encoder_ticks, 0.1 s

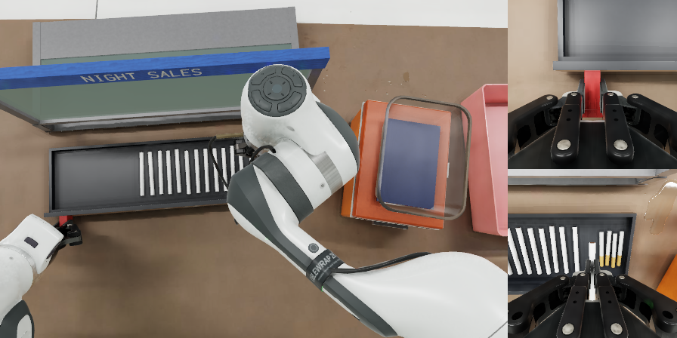R joints 19 34 17 -79 -10 110 35, 595 -24 106, -3 -2 -100, 8 -100 2, 7. L joints 0 -14 -6 -162 2 169 -10, 449 401 45, 34 3 -94, 8 -100 0, 18. Camera 446 18 877, 15 -2 -99, 0 -100 2
2264,2435,2244,1151,1931,3297,2446,7,2047,1886,1981,199,2072,3969,1936,18

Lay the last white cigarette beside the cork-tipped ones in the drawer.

2267,2466,2241,1140,1923,3360,2453,0,2047,1886,1981,199,2072,3969,1936,0
